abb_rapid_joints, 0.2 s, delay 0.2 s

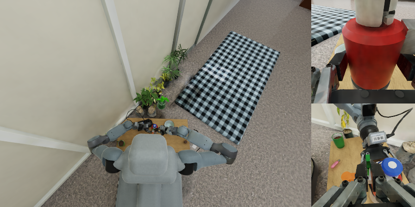R joints -34 20 -40 121 37 -6 -23, 286 -17 333, 15 84 -52, 98 -18 1, 6. L joints 39 -47 37 -80 -33 -22 44, 327 -37 223, -1 -96 -26, -100 1 0, 68. Camera -4 -20 1557, 42 -1 -91, 2 -100 2
T_ROB_R: MoveAbsJ [-34.2,20.3,-40.5,121.3,37.5,-6.2,-22.7], vmax, fine, tool0;
T_ROB_R: g_MoveTo 6.4;
T_ROB_L: MoveAbsJ [38.8,-46.8,37.3,-80.2,-33.0,-22.2,43.8], vmax, fine, tool0;
T_ROB_L: g_MoveTo 67.9;

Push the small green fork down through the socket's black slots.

T_ROB_R: MoveAbsJ [-35.3,20.6,-41.2,119.6,36.5,-3.1,-22.6], vmax, fine, tool0;
T_ROB_R: g_MoveTo 0.0;
T_ROB_L: MoveAbsJ [38.8,-46.7,37.3,-80.2,-33.0,-22.2,43.8], vmax, fine, tool0;
T_ROB_L: g_MoveTo 26.9;
